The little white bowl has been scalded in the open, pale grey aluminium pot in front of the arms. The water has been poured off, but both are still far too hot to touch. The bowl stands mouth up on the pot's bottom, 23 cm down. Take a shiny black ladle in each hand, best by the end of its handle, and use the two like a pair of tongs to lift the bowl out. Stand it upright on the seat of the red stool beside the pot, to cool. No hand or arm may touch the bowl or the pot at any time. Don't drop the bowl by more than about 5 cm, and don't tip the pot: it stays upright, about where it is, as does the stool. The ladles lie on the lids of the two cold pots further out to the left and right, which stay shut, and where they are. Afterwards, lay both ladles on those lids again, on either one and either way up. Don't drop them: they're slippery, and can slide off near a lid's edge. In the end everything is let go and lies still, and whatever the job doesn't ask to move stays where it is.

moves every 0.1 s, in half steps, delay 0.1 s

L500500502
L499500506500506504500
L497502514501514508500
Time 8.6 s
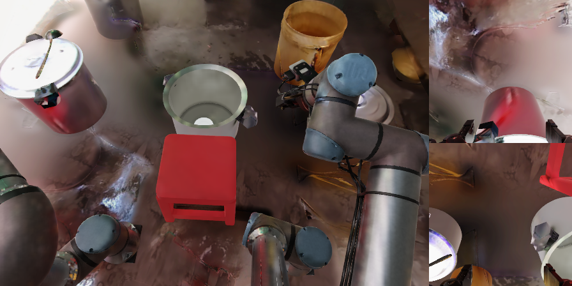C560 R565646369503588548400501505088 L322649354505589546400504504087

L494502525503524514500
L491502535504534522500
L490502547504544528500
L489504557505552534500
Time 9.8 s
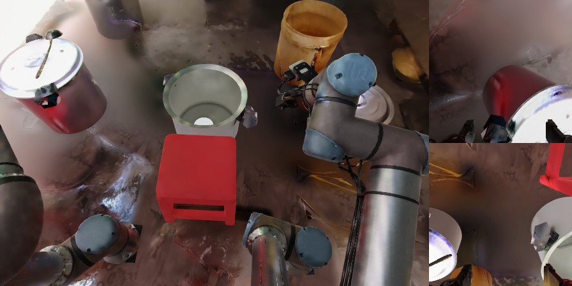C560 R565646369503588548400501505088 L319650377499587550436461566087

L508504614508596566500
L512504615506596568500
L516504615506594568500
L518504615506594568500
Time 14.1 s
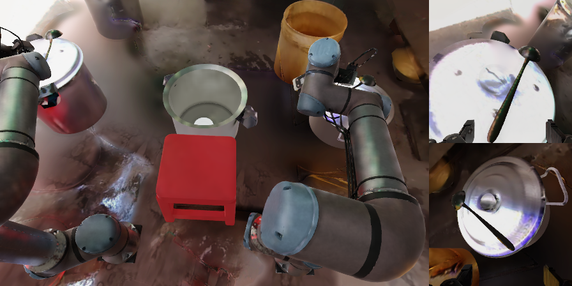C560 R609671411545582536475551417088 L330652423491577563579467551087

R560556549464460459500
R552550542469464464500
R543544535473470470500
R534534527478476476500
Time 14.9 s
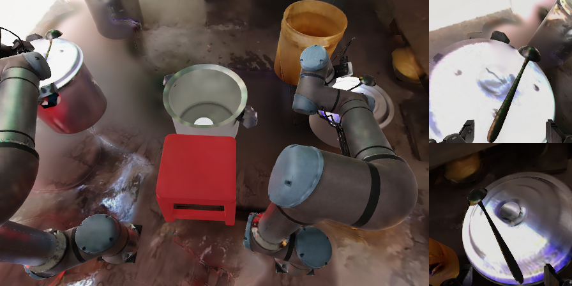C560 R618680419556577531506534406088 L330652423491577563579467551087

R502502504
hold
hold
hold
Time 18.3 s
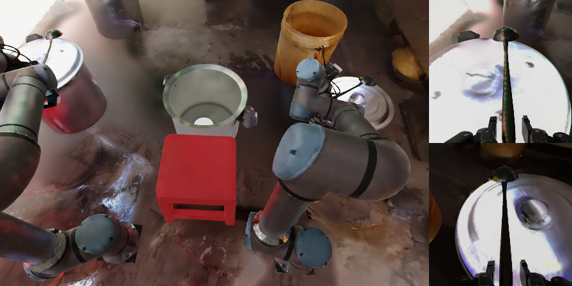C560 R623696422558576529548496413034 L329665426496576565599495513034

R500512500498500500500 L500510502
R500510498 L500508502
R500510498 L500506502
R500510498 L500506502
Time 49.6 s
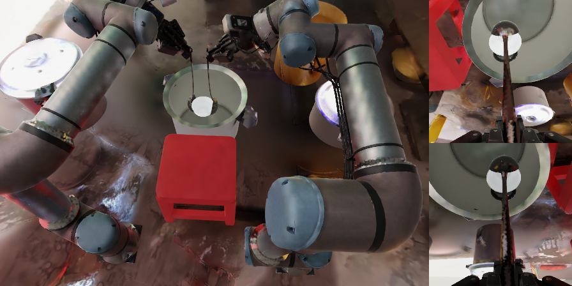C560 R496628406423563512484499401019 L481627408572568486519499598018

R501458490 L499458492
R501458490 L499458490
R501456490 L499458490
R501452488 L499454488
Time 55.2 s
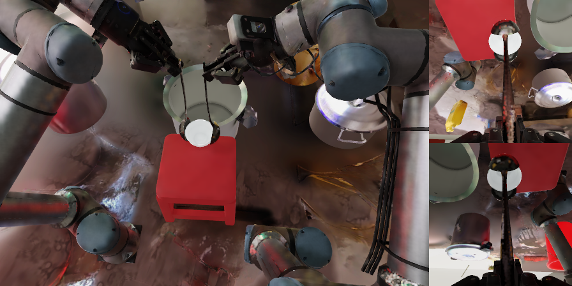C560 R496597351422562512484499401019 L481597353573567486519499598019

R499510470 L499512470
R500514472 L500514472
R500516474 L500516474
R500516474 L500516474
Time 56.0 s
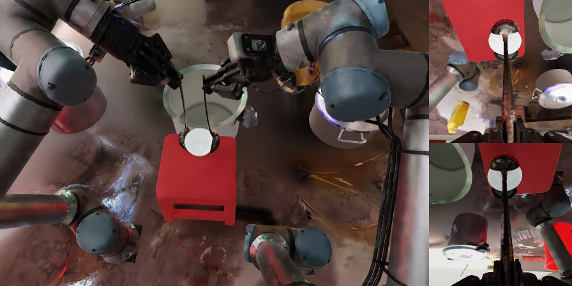C560 R496600346422561512484500401019 L481600348573567486519499598019

R501512488 L499512488
R501512488 L499512490500500498490
R501510490 L499512490
R499510490 L499510492
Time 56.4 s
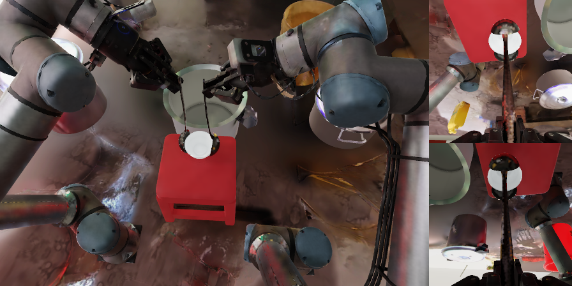C560 R496602344422561512484499401019 L481601346573567486519499598019

R499508492 L499510492
R499508492 L499508492
R499506494 L499508492
R499506494 L499506492
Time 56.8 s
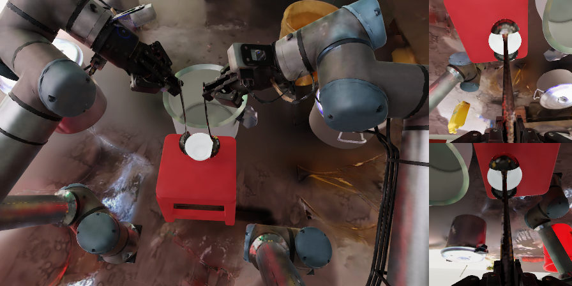C560 R496603343422561512484499401019 L481603346573567486519499598019

R499506494 L499506494
R499506494 L499506494
R499506494 L499506494
R499504494 L500506496
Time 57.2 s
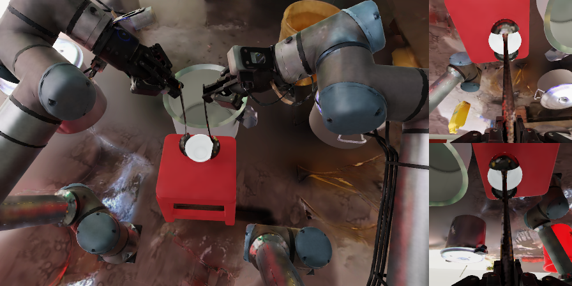C560 R496604343422561512484499401019 L481603345573566486519499598019

R500504496 L498506496
R500504498 L498506498
R500506498 L498506498
R500506500 L498506500
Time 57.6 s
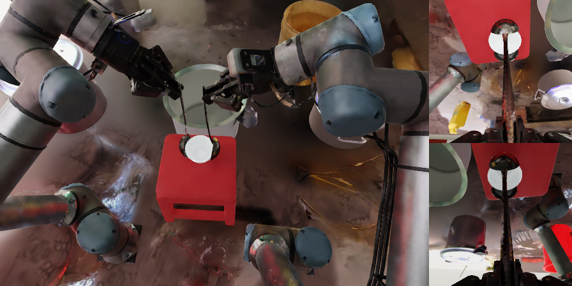C560 R496605342422561512484499401019 L481604344573566486519499598019

R500508500 L500508500
R500506500 L500506500
L500504500
hold
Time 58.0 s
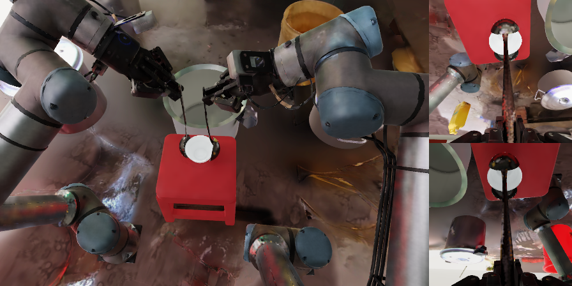C560 R496606343422561512484499401019 L481605344573566486519499598019

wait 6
R506498499 L500500500500500504490
R510498499 L502500498501502508490
R512496497498502496490 L502498498501502512490
R514494497499502494490 L504494500501502514490
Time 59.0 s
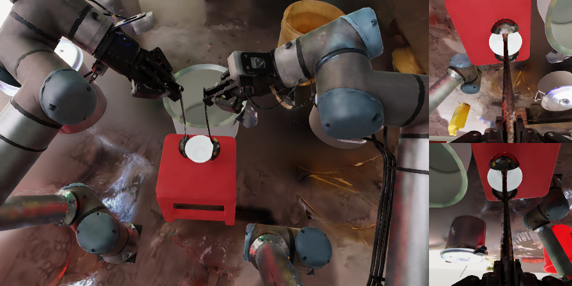C560 R497605342422561513484500401019 L481605344572568486520499598019

R512490497499502488490 L502492500501502516490
R510488499499502486490 L500488500501500516490
R508478499497500488490 L498478500501500514490
R506470499497500490490 L496468500501500510490
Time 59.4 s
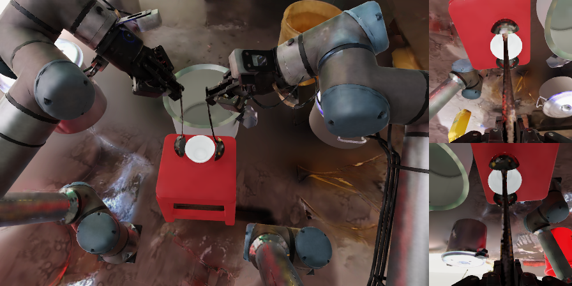C560 R498604342425565513483500401019 L481604344567573486520500598019

R506462499497500492490 L496460502501500506490
R504462500 L496460502
R504460500 L496458502
R504458498 L496456500
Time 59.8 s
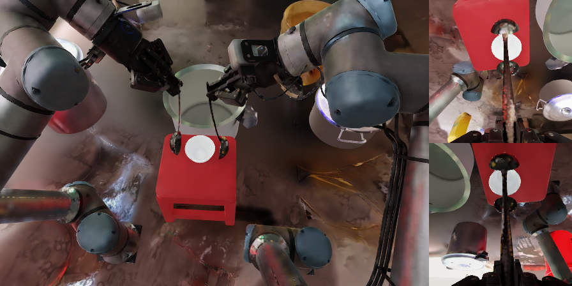C560 R499600342427567513483500401019 L481600344565574486520500598019

R504456498 L496454502
R504452498 L496452502
R504462500 L496460502
R502474500 L498472502
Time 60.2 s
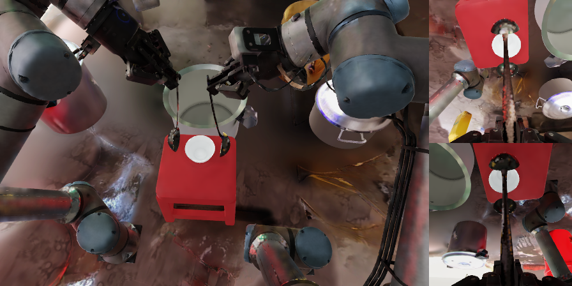C560 R499594342427567512483500401019 L480594344565575486520500598019

R502484502 L498482500
R502492502 L500490500
R502496502 L500496500
hold
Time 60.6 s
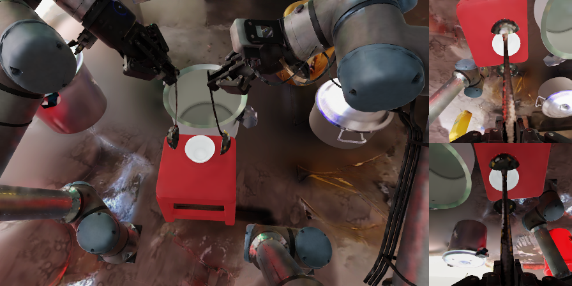C560 R499593342427567512483500401019 L480592344565575486520500598019

hold
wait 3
L501500506502500500490
L498504518506500501490
L495512537512502501490
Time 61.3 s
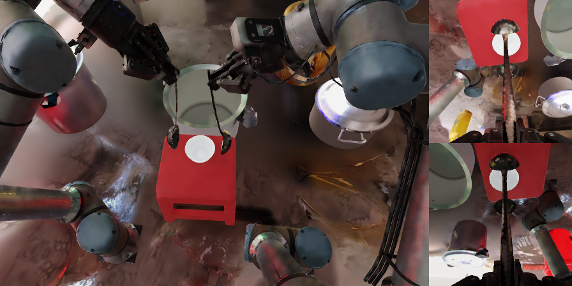C560 R499592342427567512483500401019 L480592345565574486520500598019

L489520561520502502490
L481530586530504501490
L471542613537504505490
L457552636545506506490
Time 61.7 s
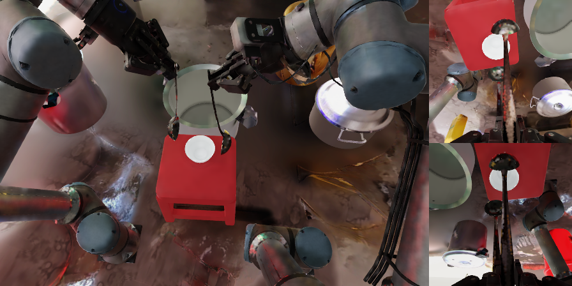C560 R499593342427567512483500401019 L478595354565576494522489597019

L443560657551506510490
L424568675557508515490
L404576691562510521490
L382582701564510527490
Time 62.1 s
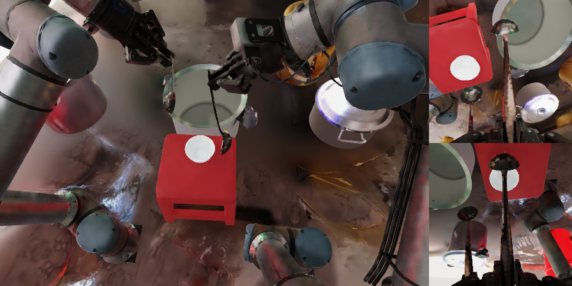C560 R499593342427567512483500401019 L472602372562578508525471592019

L357586707565512533490
L383568658550508526490
L363572658551510532490
L340576656549510538490
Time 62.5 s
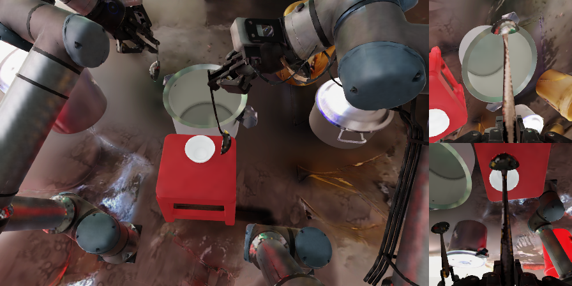C560 R499593342427567512483500401019 L455611396552581527534451580019

L307584665552512546490
L340568628541508539490
L316572626540510545490
L293576620538510551490
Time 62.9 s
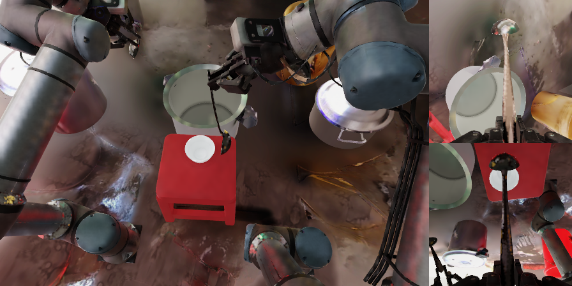C560 R499593342427567512483500401019 L435620414540582541546443568019

L259584619539510559490
L303568589530508550490
L284572578527508554490
L271572565523508556490
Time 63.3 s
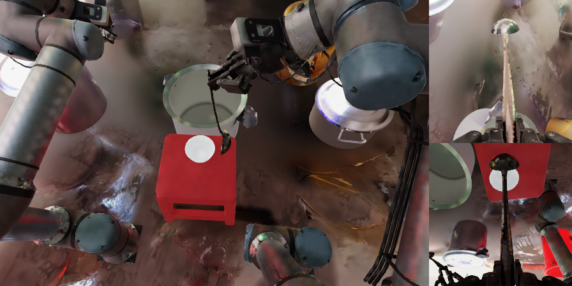C560 R499593342427567512483500401019 L409629426523582552561446558019

L244578556521510562490
L295562539516508551490
L283564526512508553490
L280564512509506555490
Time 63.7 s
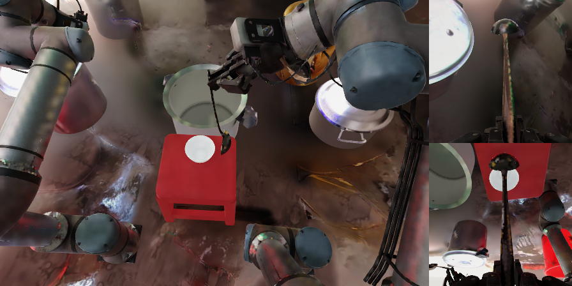C560 R499593342427567512483499401019 L385636432508581558573456552019

L265566500505506558490
L260566488501506560490
L269564477497504558490
L287558468494504553490
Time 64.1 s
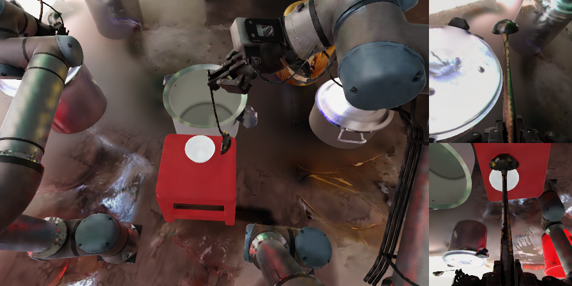C560 R499593342427567512483499401019 L354644432488579560584476549019

L312552464494504547490
L340544461493502539490
L373536465493502533490
L409526471494502523490
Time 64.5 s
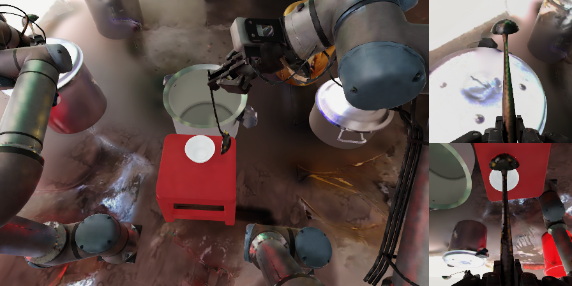C560 R499592342427567512483500401019 L334649427475578558587492548019

L442518481495500514490
L467510489497500508490
L483506493
L492504497
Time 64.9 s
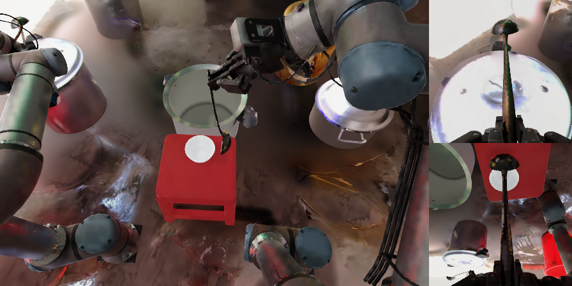C560 R499592342427567512483500401019 L329650426472577557588496548019

L496504498
L498504500
hold
hold
hold
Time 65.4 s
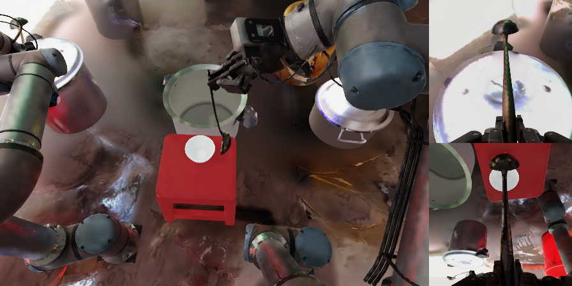C560 R499592342427567512483500401019 L328651426472577557587497548019

R502504504502500500490
R510514519504498496490
R521530540509496489490
R538552569515494483490
R555574600520492474490
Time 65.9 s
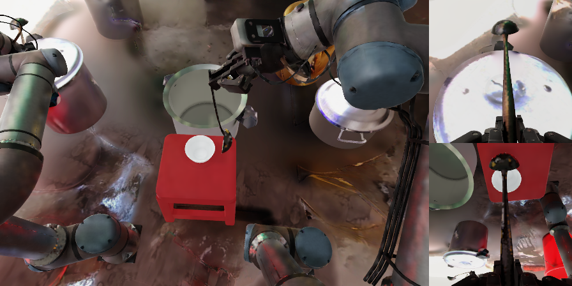C560 R501594345429569513484502401019 L328651426471577556587497548019

R575596628523490466490
R593616655529488457490
R613634677532486451490
R633650694533484443490
